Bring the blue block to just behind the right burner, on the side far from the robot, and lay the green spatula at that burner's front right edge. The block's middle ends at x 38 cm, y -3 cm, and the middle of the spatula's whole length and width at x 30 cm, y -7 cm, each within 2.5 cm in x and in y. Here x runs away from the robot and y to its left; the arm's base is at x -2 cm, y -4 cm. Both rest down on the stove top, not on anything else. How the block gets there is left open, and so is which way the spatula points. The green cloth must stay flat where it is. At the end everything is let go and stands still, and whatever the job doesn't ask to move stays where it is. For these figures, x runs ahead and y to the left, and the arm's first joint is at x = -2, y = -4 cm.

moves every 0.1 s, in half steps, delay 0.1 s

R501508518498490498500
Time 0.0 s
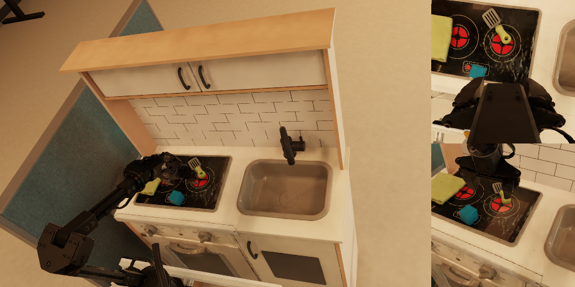C546 R420685400498593536401494512056

R503518539496482497500
R505524550494472497500
R503528553491464494500
R501528549491464494500
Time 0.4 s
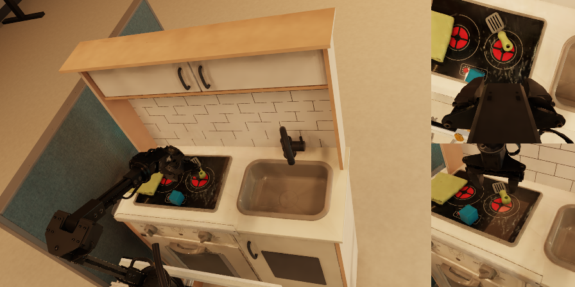C546 R421687406496594533400496499056

R502526547493464495500
R500528545491464496500
R500530545491462496500
R501532539491464494500
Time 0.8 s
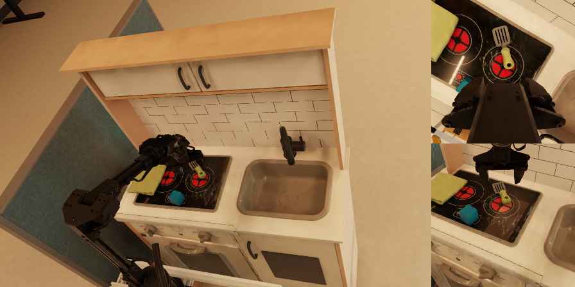C546 R421691416492596528403500474056

R502532533491470494500
R501528527492476497500
R501520514494486499500
R501518508496490499500
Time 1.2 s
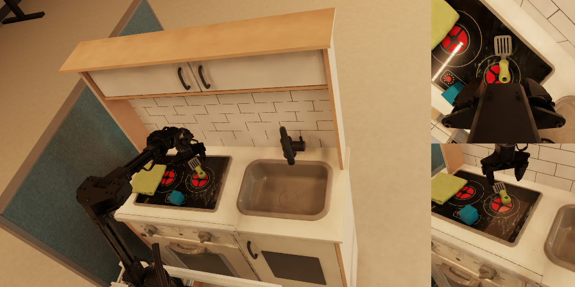C546 R421696422490597522410501457056

R503518507498490498500
R503520507498490498500
R503520509498490498500
R504516509498492498500
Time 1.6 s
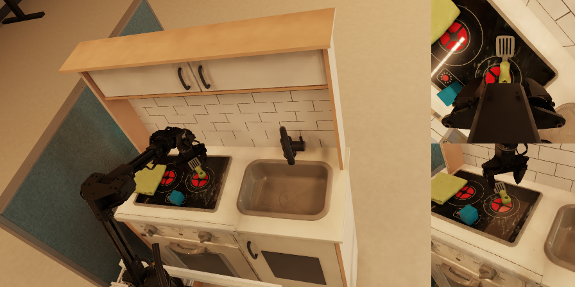C546 R420699423489597519413500451056

R503518507498492498500
R503516507498492498500
R503510505
R506506503
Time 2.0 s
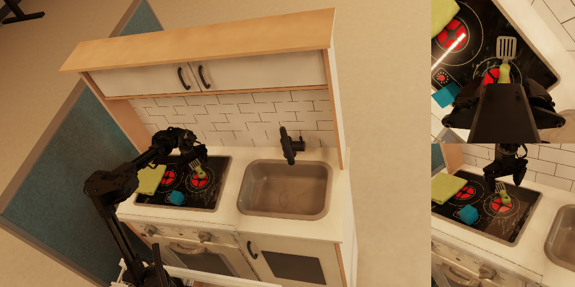C546 R420701424489598517415499448056

R504502503
R504504503
R504504501
R504502501
R502504500
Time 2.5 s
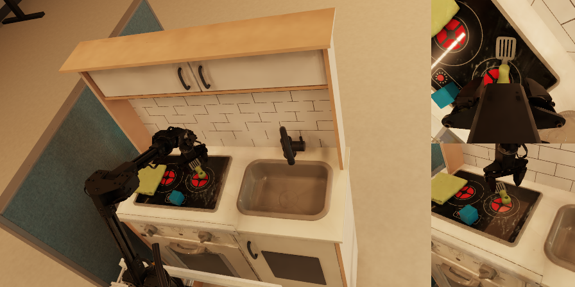C546 R420701424489598517415500447056

hold
hold
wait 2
R500514502
R499528504
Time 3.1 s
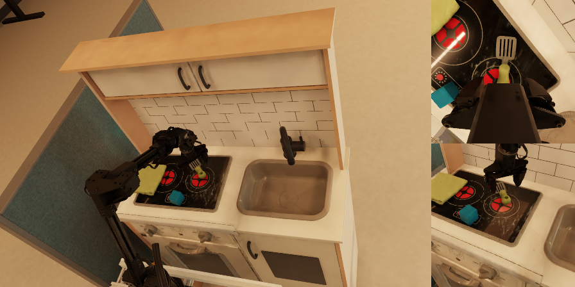C546 R421702424489598517415500447056

R498536502
R494542499
R494536499
R494530497
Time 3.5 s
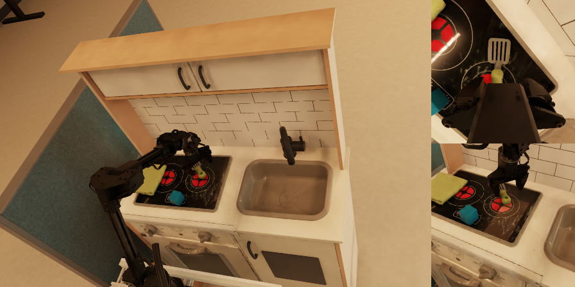C546 R422707426492598519416503446056

R495516495498500502460
R493510495498500502460
R495504495500502502460
R495504495497502504478
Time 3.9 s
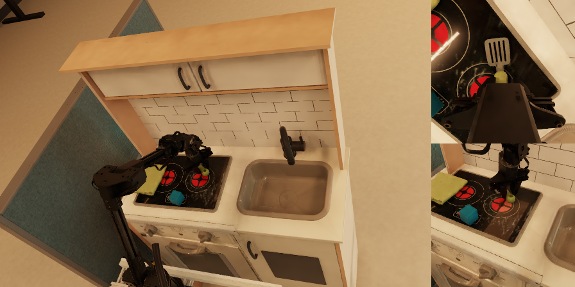C546 R422709427492598519416504446021

R493506493497500504482
R493504493498502502482
R495504495498502502482
R497482495
R497460495
R504442491
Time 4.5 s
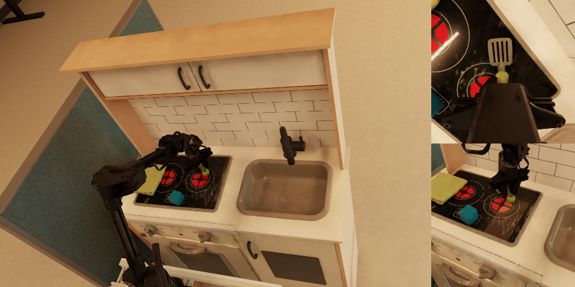C546 R422709426491598518416503445019

R509434485
R510450492
R506476499
R506490501
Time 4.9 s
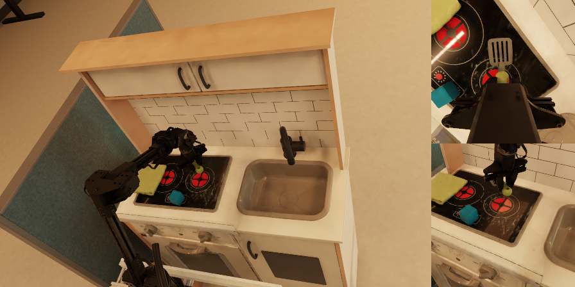C546 R420702424489598518417501444019

R506490501
R506492501
R504492501
R504492501
R504496501
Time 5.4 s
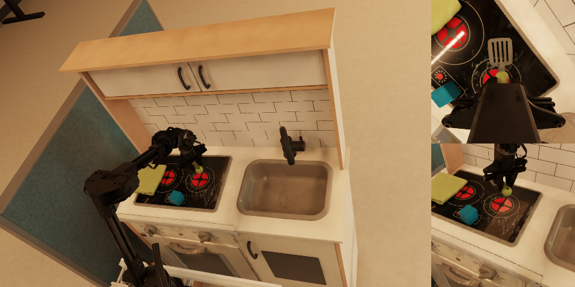C546 R420701424489598517417501444019

hold
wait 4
R507498483500506500490
R512498466500512500490
R523500449502522500490
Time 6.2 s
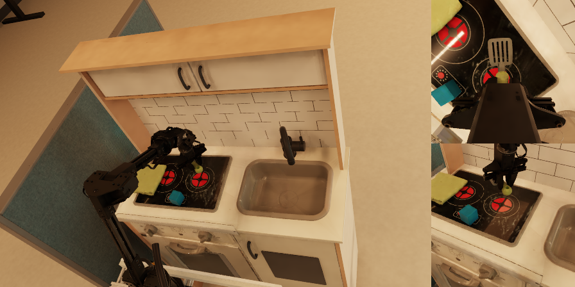C546 R420700422490598517416501446019

R529504438502532500490
R531514443502534498490
R524518456502528498490
R518518469502522500490
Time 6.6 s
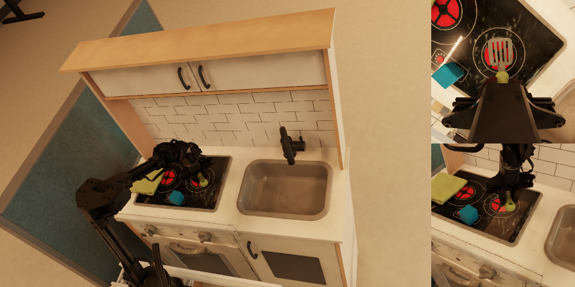C546 R425702411493598518407500462019

R512524480502516500490
R510526490502512498490
R505524493502508500490
R503522494500506500490
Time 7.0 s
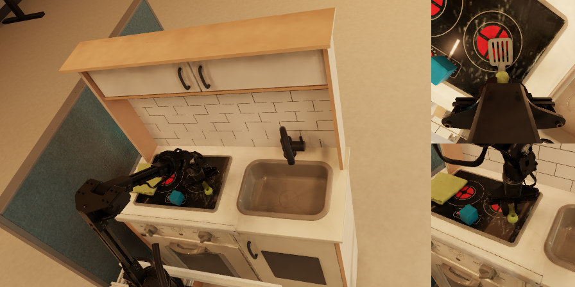C546 R428706407496598519405502470019

R503518496
R502516498
R502520498
R500522498
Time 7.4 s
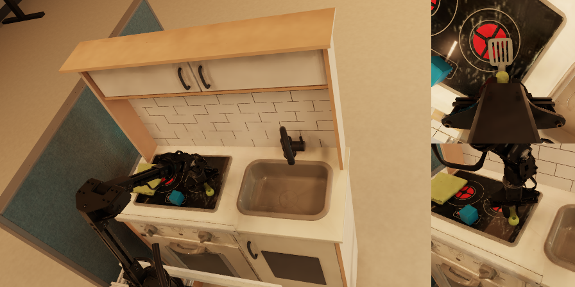C546 R428707407497598520404503472019

R500520498
R500514500
R500510500
R500508500502504502538
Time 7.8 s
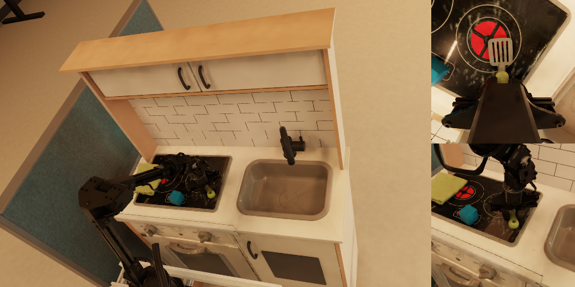C546 R428709407497598520404503472019

R500506500502504502538
R500506500502502502530
R502504500502502500510
R500504500
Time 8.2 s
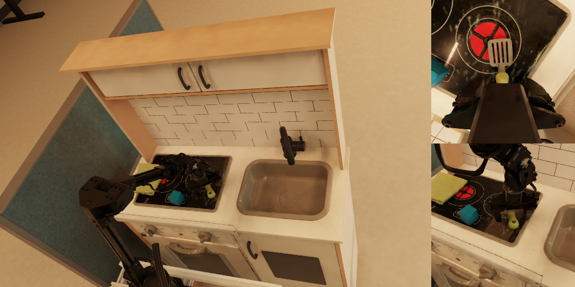C546 R428710407497598521404502474055

hold
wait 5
R500478500
R500456500
R496436499500506500500
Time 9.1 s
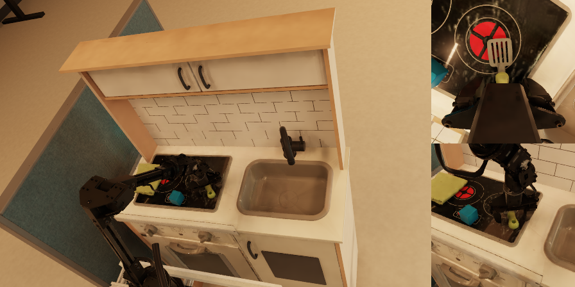C546 R428710406496598520403501474055

R489424502502512498500
R473440503503520496500
R457460504503530496500
R447476501501532496500
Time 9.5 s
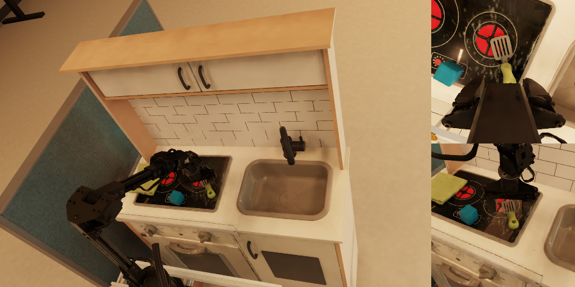C546 R426700405498598520400499493055

R447484501501528496500
R448492497500528498500
R448494497500530498500
R451496499501528496500
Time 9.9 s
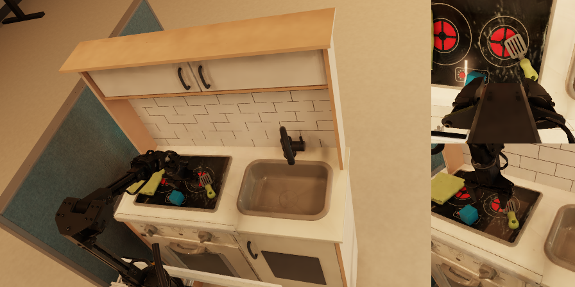C546 R416698405503598519402499521055

R457498500501518496500
R465500500500512498500
R478498500500508498500
R484502501503504496500
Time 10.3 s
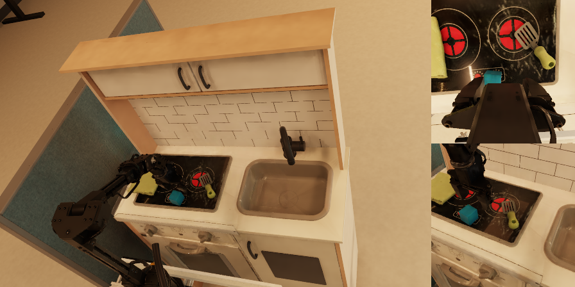C546 R409698405506598517407499537055

R488506500503504496500
R488508500501504496500
R490508500500504498500
R488508500500504498500
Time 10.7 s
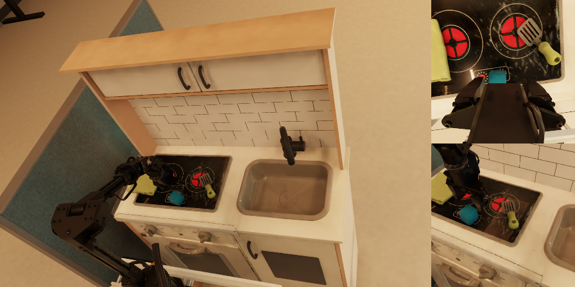C546 R407699405508598518410500543055

R490508500500504498500
R492504501
hold
hold
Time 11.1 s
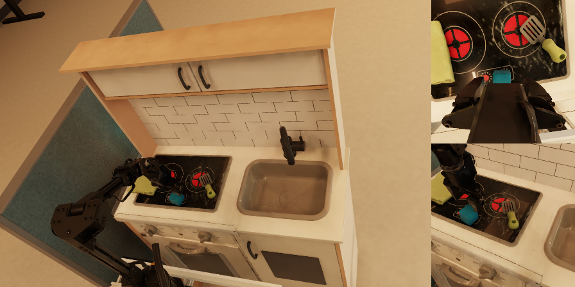C546 R405700405508598519411499546055

hold
hold
hold
hold
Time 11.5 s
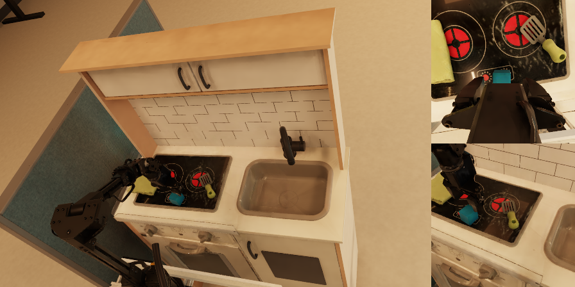C546 R405700405509598519411499545055

hold
hold
R498512500
R494528499
R494538497
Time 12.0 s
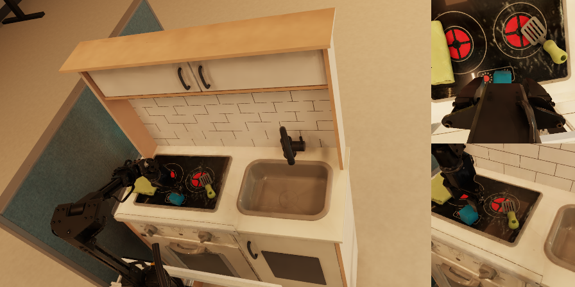C546 R405701405509597520411499545055

R494542497
R496536497
R499530496
R500516498498500500460
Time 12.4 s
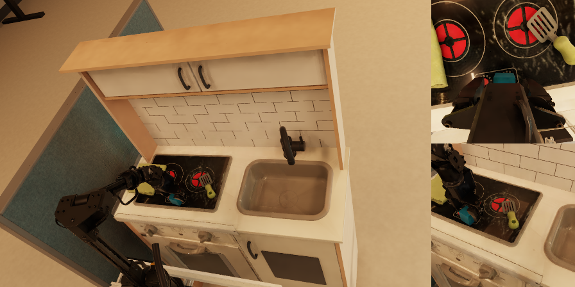C546 R404708405509598520411499545055

R500506498498500500460
R500502500500500500460
R500502498500502500472
R500500500498500500472
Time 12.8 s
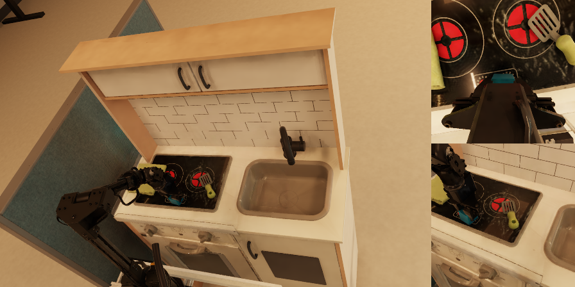C546 R404710405509598520411500545029

R500500498498500500472
R500478500
R500458500
R506442511
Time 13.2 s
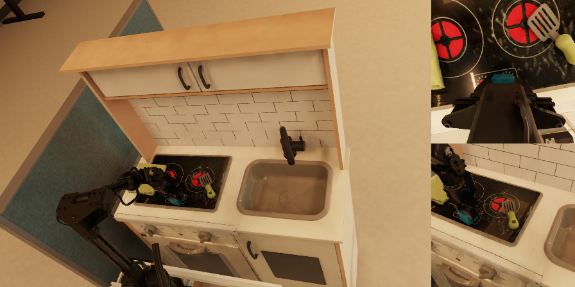C546 R404709404510598517411501546029

R514434525
R511450526506502501490
R506476513506502501490
R502490502
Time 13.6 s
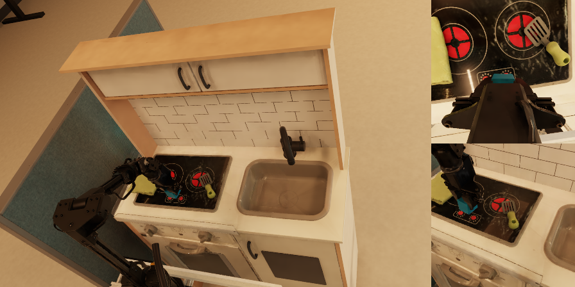C546 R405702406511598516409503542029

R502490502
R502490502
R501490504
R502494502
